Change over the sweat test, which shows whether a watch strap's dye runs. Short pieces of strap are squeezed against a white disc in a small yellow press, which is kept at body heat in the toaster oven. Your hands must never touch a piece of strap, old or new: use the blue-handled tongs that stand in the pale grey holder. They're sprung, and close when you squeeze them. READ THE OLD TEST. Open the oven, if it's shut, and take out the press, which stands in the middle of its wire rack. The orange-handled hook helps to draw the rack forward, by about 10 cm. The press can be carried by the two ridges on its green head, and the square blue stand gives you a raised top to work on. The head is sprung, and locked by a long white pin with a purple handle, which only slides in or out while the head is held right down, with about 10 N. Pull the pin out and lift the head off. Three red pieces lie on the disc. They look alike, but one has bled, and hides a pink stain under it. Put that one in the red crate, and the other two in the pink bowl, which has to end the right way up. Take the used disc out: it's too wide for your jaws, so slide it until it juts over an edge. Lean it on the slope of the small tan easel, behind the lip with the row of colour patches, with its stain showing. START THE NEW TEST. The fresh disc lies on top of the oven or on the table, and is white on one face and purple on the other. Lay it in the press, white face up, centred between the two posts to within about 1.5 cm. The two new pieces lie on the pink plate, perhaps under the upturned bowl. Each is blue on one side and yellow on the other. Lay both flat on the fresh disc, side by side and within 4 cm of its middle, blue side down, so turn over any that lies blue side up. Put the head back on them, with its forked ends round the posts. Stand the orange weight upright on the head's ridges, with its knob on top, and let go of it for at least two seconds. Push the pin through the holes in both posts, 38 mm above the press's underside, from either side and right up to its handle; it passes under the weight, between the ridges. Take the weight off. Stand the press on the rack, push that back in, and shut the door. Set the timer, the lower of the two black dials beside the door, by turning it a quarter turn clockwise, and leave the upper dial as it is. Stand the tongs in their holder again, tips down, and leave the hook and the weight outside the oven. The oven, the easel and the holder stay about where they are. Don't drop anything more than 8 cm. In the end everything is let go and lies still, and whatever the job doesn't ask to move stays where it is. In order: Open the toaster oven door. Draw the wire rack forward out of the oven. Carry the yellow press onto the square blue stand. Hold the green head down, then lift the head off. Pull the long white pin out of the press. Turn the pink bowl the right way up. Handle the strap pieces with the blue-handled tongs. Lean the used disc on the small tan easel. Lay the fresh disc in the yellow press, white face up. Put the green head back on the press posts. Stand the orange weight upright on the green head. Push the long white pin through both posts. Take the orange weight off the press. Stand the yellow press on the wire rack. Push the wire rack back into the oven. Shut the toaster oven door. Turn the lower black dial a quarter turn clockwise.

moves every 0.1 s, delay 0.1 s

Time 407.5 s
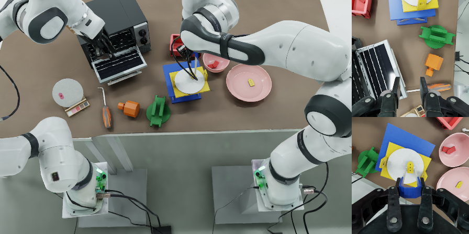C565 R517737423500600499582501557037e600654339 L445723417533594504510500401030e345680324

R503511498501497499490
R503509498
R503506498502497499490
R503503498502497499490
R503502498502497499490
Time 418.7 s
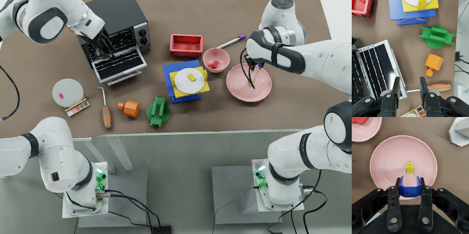C565 R584764433501600500595499532037e613655324 L445723417534594504510500401030e345680324

R499452497
R499447495
R499457494
R498469493
R498480493
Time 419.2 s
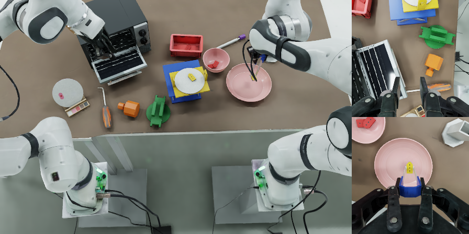C565 R584753434500600501595499532037e614655321 L445723417534594504510500401030e345680324

R498486492
R498487493
R498487493
R498487494
R497490495
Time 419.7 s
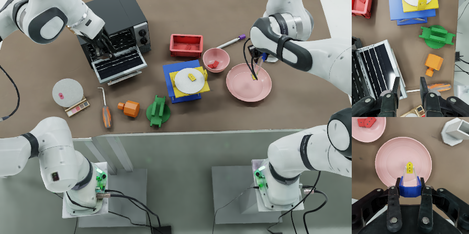C565 R585751433501600500595499532037e614655320 L445723417534594504510500401030e345680324

R497494496
R496498497
R496501499
R497502499
R497503500
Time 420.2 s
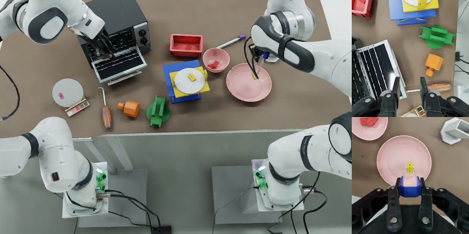C565 R584749432501600500595499532037e615656318 L445723417534594504510500401030e345680324

R498503500
R498503500
R499503500
R500503500
R500503500
